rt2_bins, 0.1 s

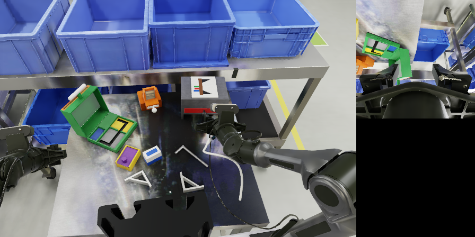R 392 -202 128, 89 3 -45, 4 99 14, 37. L 294 317 170, 69 5 -72, -6 100 1, 67. Camera -116 -6 739, 65 -9 -76, -14 -99 0

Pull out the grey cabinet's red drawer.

0 136 128 113 122 132 122 148 125 130 129 128 128 129 51
